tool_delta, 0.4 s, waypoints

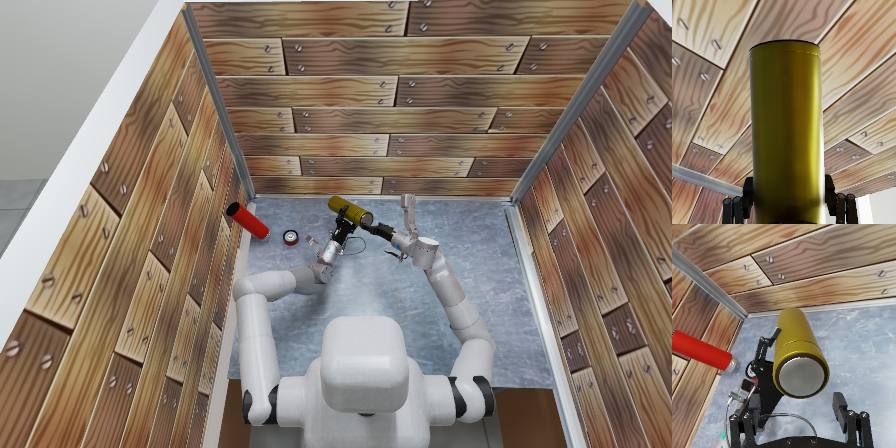R 107 1010 667, -52 47 71, 83 49 27, 69. L 36 1083 768, 45 -15 88, -56 -82 14, 65. Camera 1302, -2 83 56, 100 2 0

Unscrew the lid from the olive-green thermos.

R503508517501499501501 L500500500500500500476
